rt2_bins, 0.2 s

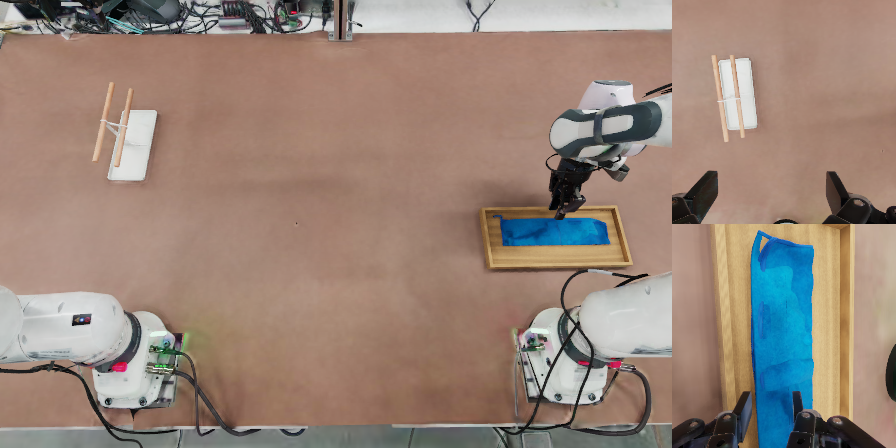R 319 -565 54, -50 -1 -87, -87 -1 50, 35. L 522 489 495, -2 1 -100, -10 -99 0, 84. Camera -65 31 1049, 33 0 -94, -1 -100 0

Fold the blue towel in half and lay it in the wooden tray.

0 141 128 158 128 105 128 24 128 128 128 128 128 128 0
